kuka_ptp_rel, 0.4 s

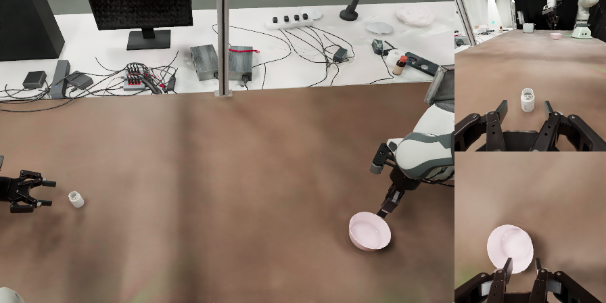R joints 8 -12 4 -160 17 138 -53, 317 -427 106, -19 15 -97, 75 -62 -24, 42. L joints 21 31 12 -121 -59 97 158, 459 580 77, 8 -90 -42, -100 -9 1, 67. Camera -123 69 954, 63 -5 -78, -7 -100 0

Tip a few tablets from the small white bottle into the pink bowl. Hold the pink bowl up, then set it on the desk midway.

R: PTP_REL {A1 0.19, A2 7.31, A3 0.00, A4 0.04, A5 2.16, A6 7.06, A7 -2.78}
R: GRIP(42.1)
L: PTP_REL {A1 -1.62, A2 2.40, A3 -2.60, A4 -1.69, A5 -3.56, A6 4.22, A7 2.15}
L: GRIP(67.6)
